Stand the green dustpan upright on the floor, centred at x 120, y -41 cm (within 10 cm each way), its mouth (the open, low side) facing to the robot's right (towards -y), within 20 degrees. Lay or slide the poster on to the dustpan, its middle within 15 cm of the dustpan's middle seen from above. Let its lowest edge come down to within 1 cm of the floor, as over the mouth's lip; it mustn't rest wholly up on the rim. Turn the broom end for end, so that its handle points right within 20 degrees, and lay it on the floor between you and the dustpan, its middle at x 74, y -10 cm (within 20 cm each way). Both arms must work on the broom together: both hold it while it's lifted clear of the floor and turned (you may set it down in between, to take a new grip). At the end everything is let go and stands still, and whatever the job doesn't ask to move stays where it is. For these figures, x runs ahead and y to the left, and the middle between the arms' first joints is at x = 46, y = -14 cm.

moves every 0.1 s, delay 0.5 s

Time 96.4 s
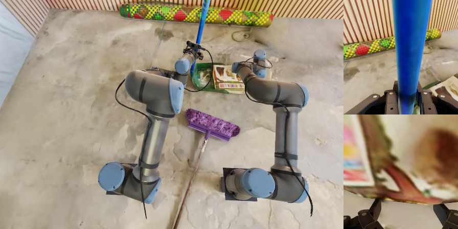C566 R674800456534594501496500600088 L538720461539545581590503456029

L492504502498500497490
R502498501 L493504501
R502498501 L493504501
R501498501 L495503500499500499490
R501499501 L495503501
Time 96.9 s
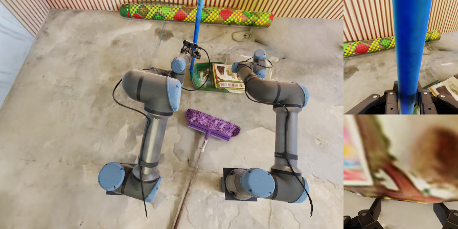C566 R674800456534594501496500600088 L535720462541544580589498455029

R501499501 L496503501
R501499501 L497503501499500499490
L496503501
L496504501
L497503501499500499490
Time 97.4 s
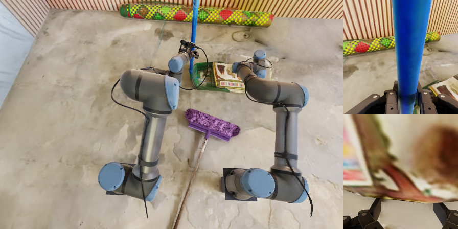C566 R674800456534594501496500600088 L533720462542544579589495455029

L496503501
L496504501
L497504501499500499490
L496504501
L496504501
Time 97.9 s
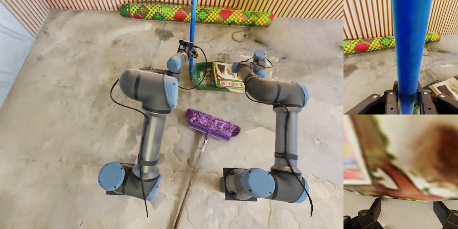C566 R674799457534594502496500600088 L532721463543544579589494455029

L497504501498500499490
L497504501
L496504501
L498503500
L498503500
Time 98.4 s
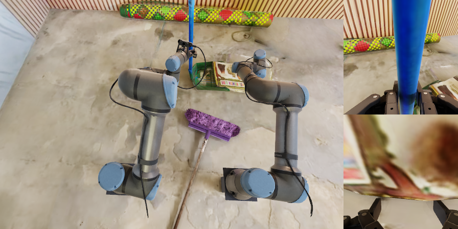C566 R674799457534594502496500600088 L530721464544543579589492455029

L499503499
L499503499
L499503499
L499503500
L499503500
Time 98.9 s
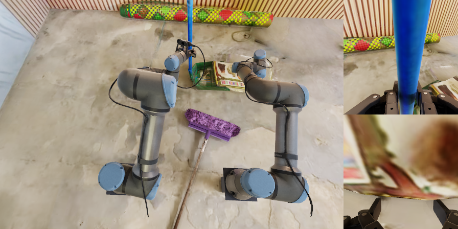C566 R674799456534594502496500600088 L529721464544544578589491455029

L499503500
L499503499
L499503499
L499503499
L499503500
L499503500
L499503500
R495500501500499501500 L499503499
R490500501500499502500 L499502499
R485500502499499503500 L499502499
R482498503500499503500 L499502500
R487496504 L499502500
R487497503 L499502500
R486497504500498501500 L499502499
R487497504 L499502499
R487497503500498502500 L499502499
R486497503500499502500 L499502500
R487497503 L499502500
